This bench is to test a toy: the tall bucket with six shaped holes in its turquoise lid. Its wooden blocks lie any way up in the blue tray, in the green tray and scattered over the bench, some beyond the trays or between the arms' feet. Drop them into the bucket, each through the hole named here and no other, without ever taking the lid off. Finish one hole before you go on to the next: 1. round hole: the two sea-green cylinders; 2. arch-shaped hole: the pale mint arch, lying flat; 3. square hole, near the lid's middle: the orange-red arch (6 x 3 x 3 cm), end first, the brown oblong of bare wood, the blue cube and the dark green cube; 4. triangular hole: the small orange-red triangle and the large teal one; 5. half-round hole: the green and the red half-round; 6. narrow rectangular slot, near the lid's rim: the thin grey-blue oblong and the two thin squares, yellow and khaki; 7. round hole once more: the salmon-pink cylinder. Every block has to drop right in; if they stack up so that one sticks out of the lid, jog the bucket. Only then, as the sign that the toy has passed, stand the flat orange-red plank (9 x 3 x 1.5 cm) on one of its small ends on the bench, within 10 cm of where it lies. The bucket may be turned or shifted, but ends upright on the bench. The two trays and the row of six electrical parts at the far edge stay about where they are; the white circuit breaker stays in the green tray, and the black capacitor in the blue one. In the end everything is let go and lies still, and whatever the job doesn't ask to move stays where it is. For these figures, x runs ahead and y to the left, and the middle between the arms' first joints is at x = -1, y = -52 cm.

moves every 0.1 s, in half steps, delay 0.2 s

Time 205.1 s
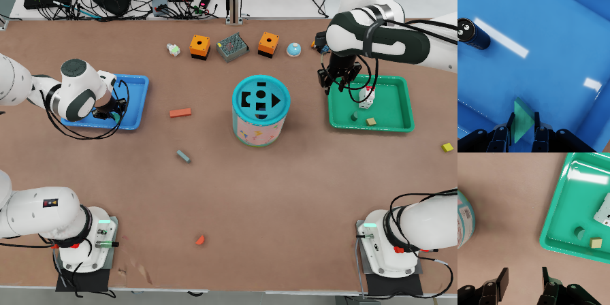C569 R588705387507597475598497520048e623591301 L379748389495599510590500544027e368593312

R567540497519514511500 L501502496
R567540499519514509500 L501502496
R569540499517514508500 L500496498
R571540500517514506500 L500492500
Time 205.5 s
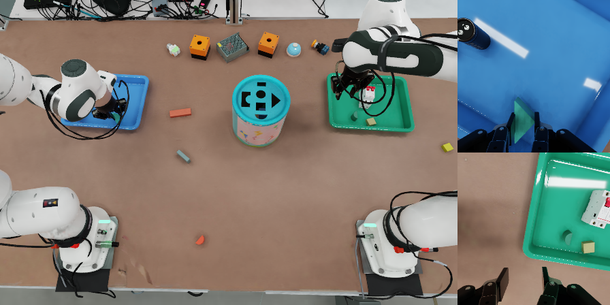C569 R600713386504599484599498512048e626589296 L379748389495599510590500544027e368593312

R570542504516514504500 L499482504
R566540505516512504500 L501474508
R546524506512508504500 L501472508
R539522507510506501500 L500458512
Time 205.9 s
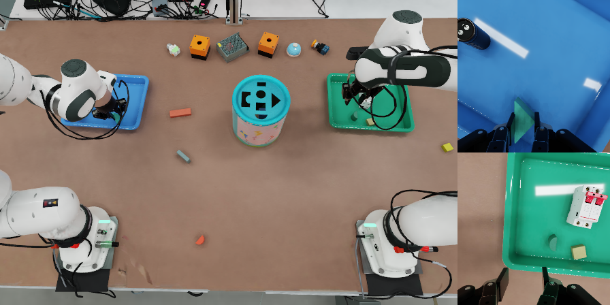C569 R611722386501600492600499503048e628588294 L379748389495599510590500544027e368593312

R535518511508506501500 L500450516
R531516512508504501500 L496446516
R529516512506504501500 L494440513
R524514513 L494442511
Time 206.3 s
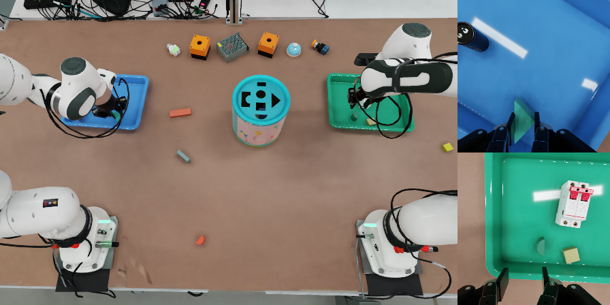C569 R618727385500600497600500498048e629588294 L380746390496599511589499545027e368593311

R520514515504502501500 L495444509
R518512519 L495450507
R516512518 L493456505
R513514520 L494464503
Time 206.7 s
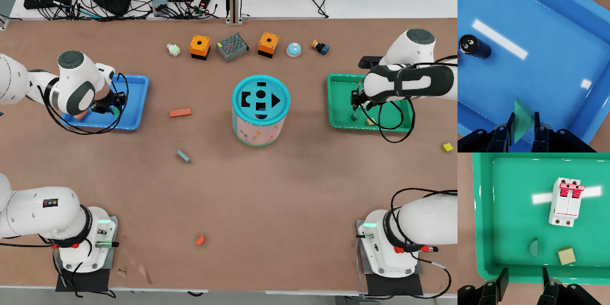C569 R621729385500600499600500496048e630588294 L380742392495599511589500545027e369591308

R513518520 L494470501
R513520522500500500500 L496474499
R511520522 L496476497
R509516521 L496476497
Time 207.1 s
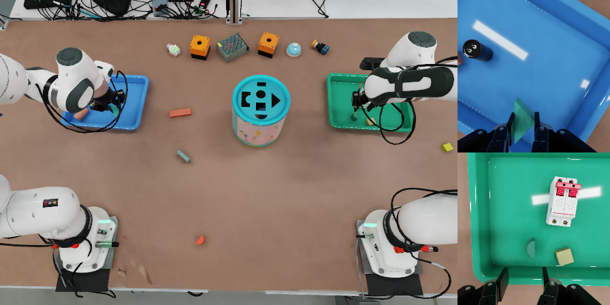C569 R622731384500600500600500495048e630588295 L380740393495599511589500545027e369591307

R507510521 L496476499
R505506521 L496482499
R505504521 L498490500
R505502521
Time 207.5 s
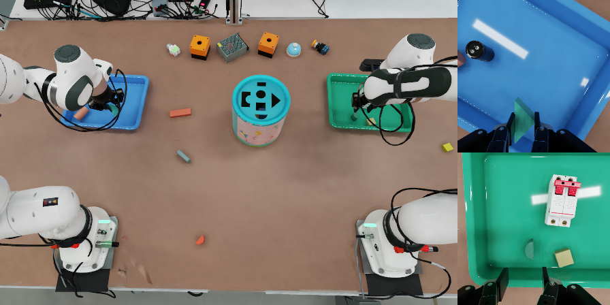C569 R623733384500600499600500495048e630589296 L380737393495599510590500544027e370590305

R504502519 L500504498
R500502516 L500506498
R499502510 L500506498
L500506498
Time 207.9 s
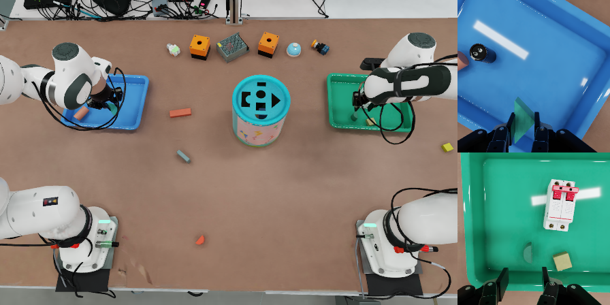C569 R624733386500600500600500495048e630589298 L379736393495599510590500544027e370589303

L500506498
R497498495 L500506498
R497496494 L502504500
R497496494 L502504502
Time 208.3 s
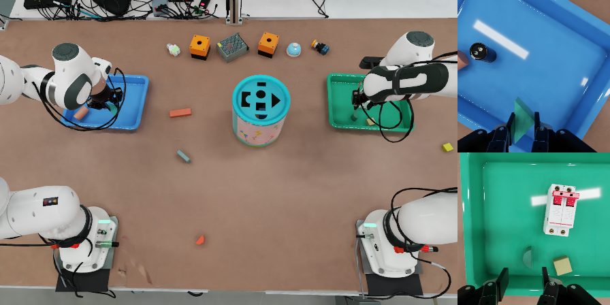C569 R624733388500600500600500496048e630590299 L379736393495599510590500544027e370589303

R497496494 L502504502
R497496494 L502504502
R497496495 L501504504
R497496495 L501502504
R499496496 L501502504
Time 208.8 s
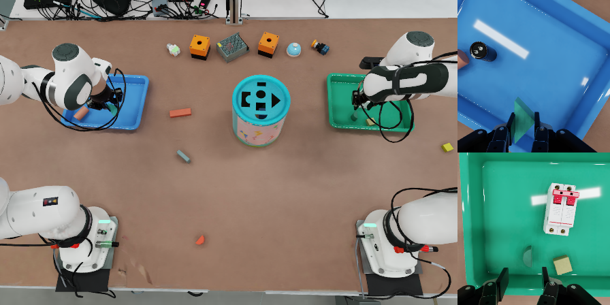C569 R624734387500600499600500495048e630590299 L379736392495599510590501544027e370590303

R498494498 L501502504
R498494498 L501502504
R498494498
R498494498
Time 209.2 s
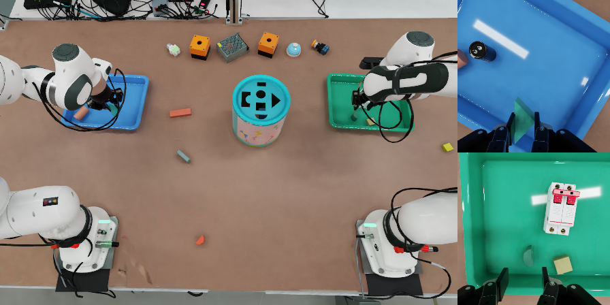C569 R624734387500600499600500495048e630590299 L379737393495599510590500544027e370590304

R498496498
R498496498
hold
hold
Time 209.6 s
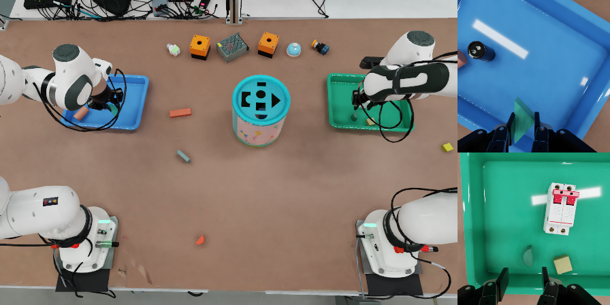C569 R624733387500600499600500495048e630590299 L380737393495599510590500544027e370590304

R499502496
R499502496
R499502496
R499502496
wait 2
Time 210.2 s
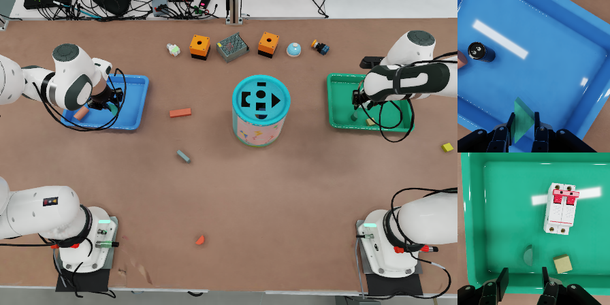C569 R623733387500600499600500495048e630590299 L379737393495599510590500544027e370590304

hold
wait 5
R501510504504504501500 L504488501
R501518504506508499500 L510476503
R501528504510512499500 L532458500498506500490
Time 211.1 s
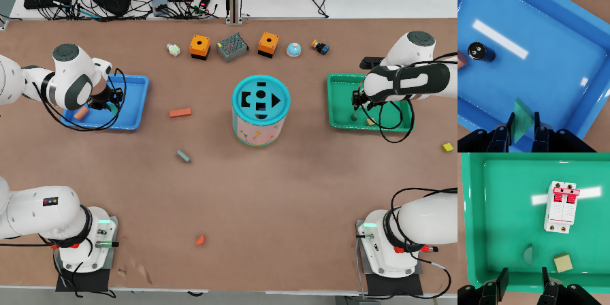C569 R623733387500600499600500495048e630589298 L379737393495599510590500544027e370590304

R501534504510516497500 L555440497498510500490
R501534504510514497500 L562436492498512500490
R501534506508514497500 L571430485500514502490
R503536508508512497500 L573430482500516502490
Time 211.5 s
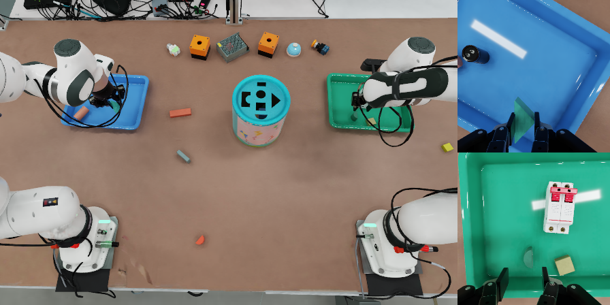C569 R623735387500600504600501491048e630589298 L384734395496599510591499542027e371589303

R505536511506510497500 L574432478500516502490
R504540513505508497500 L578434478500516502490
R504542513503506496500 L580438479500516500490
R504542513501504496500 L580442479500516500490
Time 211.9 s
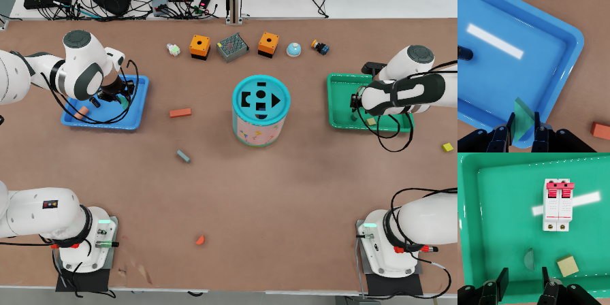C569 R623737386499600509599502485048e630590299 L395726395496599510593500536027e374588298

R504542513 L580444479500516500490
R504540513 L582446479498516502490
R504538513 L580448479498516502490
R504536515 L582448479498514500490
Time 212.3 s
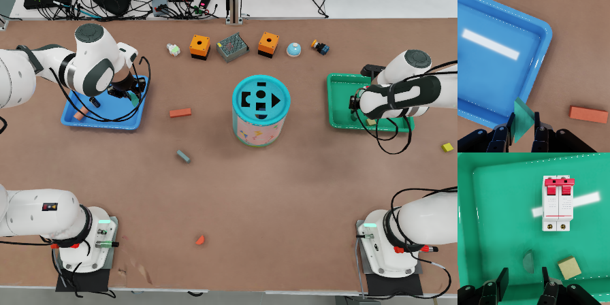C569 R623740387500599510599502484048e629590301 L408719394497599511596500528027e376587294

R504536515 L584448479500512500490
R504534515 L582450479500512500490
R504532515 L584452479500510502490
R504532515 L586452477498508502490
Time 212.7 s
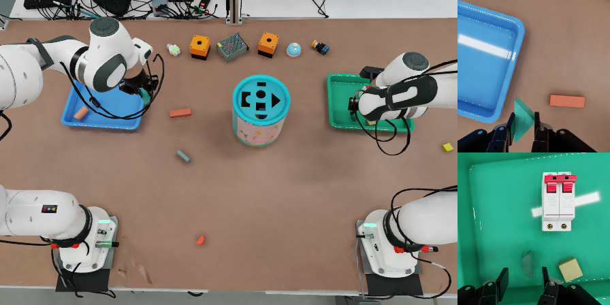C569 R623742386500599510599502483048e629591303 L421713393498599511598500520027e378587293

R502530516 L584456479498508502490
R502530516 L585458481498508500490
R502528516 L587462484498508500490
R502528516 L587468486498506500490
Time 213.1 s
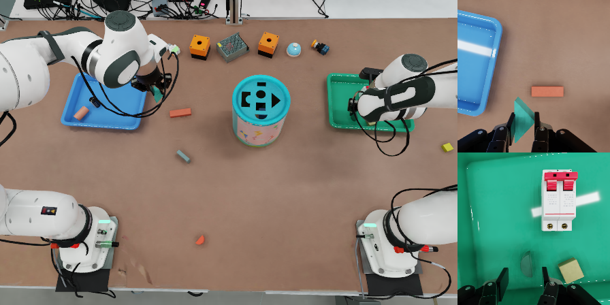C569 R623744386500599510599502483048e629592305 L434707391498599511599500514027e379587292

R502526516 L590472488498506502490
R502524516 L592474488498506502490
R502522516 L588474492497506504490
R502522516 L590474494499508504490
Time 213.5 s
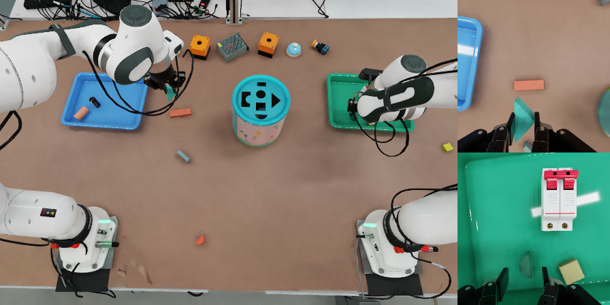C569 R623745386500599510599502483048e629592306 L447701388500599511600499509027e381588293

R502520516 L589474496499508504490
R502516514 L587476496499506504490
R501510510 L589476496499506504490
R501504506 L591476496499506504490
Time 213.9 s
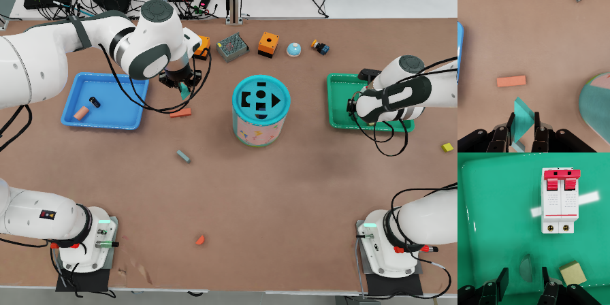C569 R623747387501599510598501483048e628593308 L460697387501599511600499505027e383589297

L591476496499504504490
R502494498 L593478497499504504490
R503494496 L596478495499504504490
R503494496 L593478497500504502490
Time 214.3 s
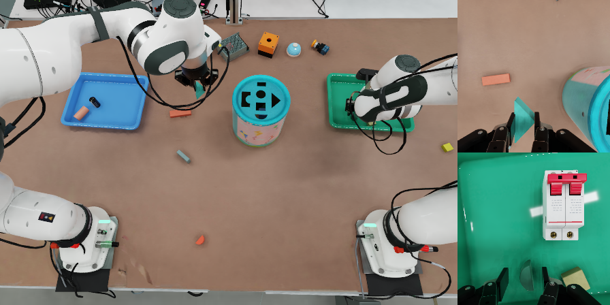C569 R623748389501600510599500483048e628594310 L473694385501599511600499501027e386591303

R503494496 L595480497500504502490
R503494496 L595480497500504502490
R503494496 L593480497501504504490
R503494496 L598482495
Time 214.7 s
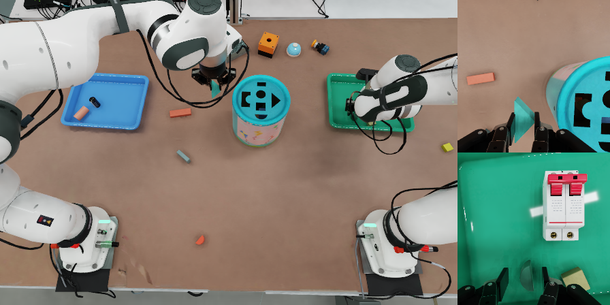C569 R623748389501600510599500483048e628594310 L487691384501599511600499498027e391595310

R501494496 L600482495502504502490
R501494496 L597484497
R501494496500500500460 L599486499500504502490
R501494496500500500460 L599488499
